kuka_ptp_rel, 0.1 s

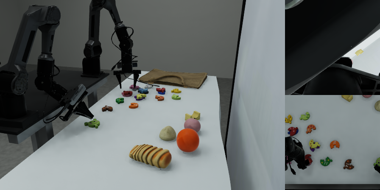R joints 79 124 -14 59 -59 62, 180 -117 42, 74 21 -64, 24 80 54, 0. L joints -8 100 -28 -10 21 -114, 213 257 57, 3 -8 -100, -90 -43 0, 67. Camera 627 -930 459, -25 91 -34, 96 27 0

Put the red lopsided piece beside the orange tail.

L: PTP_REL {A1 -0.47, A2 0.20, A3 -0.30, A4 0.95, A5 0.61, A6 0.44}
L: GRIP(66.8)
